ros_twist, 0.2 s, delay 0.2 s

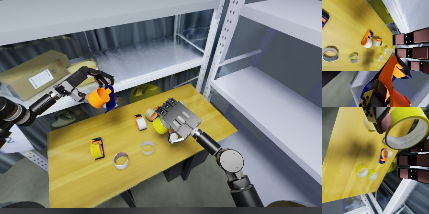R 561 -52 292, 7 83 -55, 100 -5 6, 63, tips -34 89 160, 1 169 193, -27 176 156, -26 194 127. L 652 280 421, -20 -97 15, -89 24 38, 55, tips -36 -93 158, 5 -179 184, -30 -180 147, -34 -184 109. Base. Camera 113 -3 932, 67 -1 -75, 0 -100 1

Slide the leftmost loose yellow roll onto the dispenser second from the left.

right_twist: {linear: {x: -0.001, y: -0.011, z: 0.005}, angular: {x: 0.03, y: 0.01, z: -0.02}}
right_gripper: {position: 0.062}
right_thumb: {thumb_x: 0.000, thumb_y: 0.000, thumb_z: 0.000}
right_index: {index_x: 0.000, index_y: 0.000, index_z: 0.000}
right_middle: {middle_x: 0.000, middle_y: 0.000, middle_z: 0.000}
right_ring: {ring_x: 0.000, ring_y: 0.000, ring_z: 0.000}
left_twist: {linear: {x: 0.000, y: 0.000, z: 0.000}, angular: {x: 0.00, y: 0.00, z: 0.00}}
left_gripper: {position: 0.053}
left_thumb: {thumb_x: 0.000, thumb_y: 0.000, thumb_z: 0.000}
left_index: {index_x: 0.000, index_y: 0.000, index_z: 0.000}
left_middle: {middle_x: 0.000, middle_y: 0.000, middle_z: 0.000}
left_ring: {ring_x: 0.000, ring_y: 0.000, ring_z: 0.000}
cmd_vel: {linear: {x: 0.000, y: 0.000}, angular: {z: 0.00}}
